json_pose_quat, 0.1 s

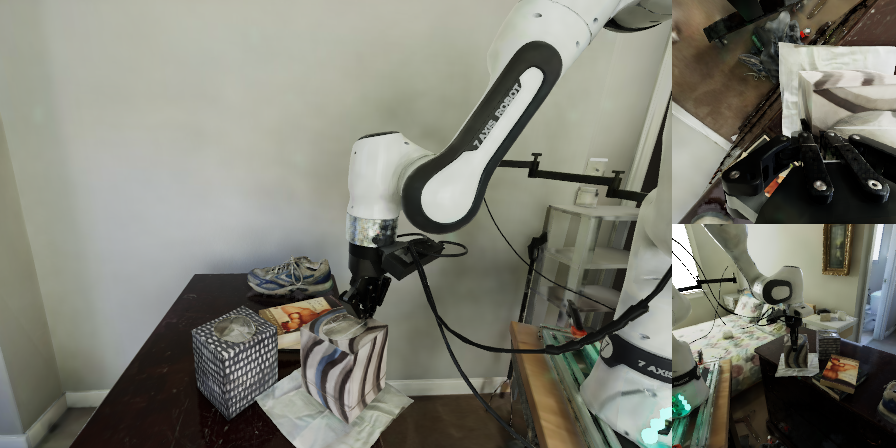R 447 72 139, 0 -1 -100, 34 94 -1, 10. Camera 327 574 477, 34 -90 -27, -93 -36 5
{"arm": {"position": [0.447, 0.072, 0.139], "rotation": [0.000, -0.175, -0.985, 0.005], "gripper": 0.010}}

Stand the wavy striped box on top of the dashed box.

{"arm": {"position": [0.450, 0.074, 0.138], "rotation": [-0.002, -0.174, -0.985, 0.003], "gripper": 0.000}}
